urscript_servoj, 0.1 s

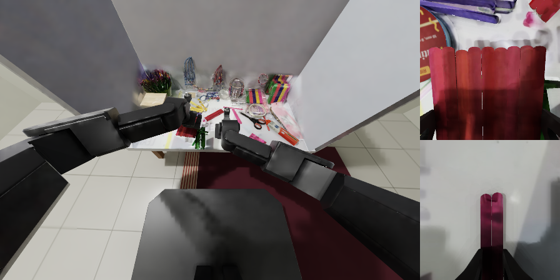R joints -34 12 67 -88 -32 -65 69, 556 -51 16, 43 -2 -90, -4 -100 0, 17. L joints 52 -30 -78 98 62 55 -67, 568 128 76, 28 -5 -96, -18 -98 0, 92. Torso joints 280. Base. Camera 219 26 528, 51 0 -86, 0 -100 0
servoj([-0.5848, 0.2138, 1.1667, -1.5330, -0.5531, -1.1374, 1.1962]) # right
rq_move(211) # right
servoj([0.9033, -0.5307, -1.3606, 1.7174, 1.0843, 0.9594, -1.1705]) # left
rq_move(20) # left
set_torso([0.280])
set_base([0.000, 0.000, 0.0000])

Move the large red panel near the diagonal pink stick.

servoj([-0.5839, 0.2137, 1.1667, -1.5330, -0.5531, -1.1374, 1.1962]) # right
rq_move(220) # right
servoj([0.9033, -0.5311, -1.3618, 1.7179, 1.0843, 0.9600, -1.1691]) # left
rq_move(33) # left
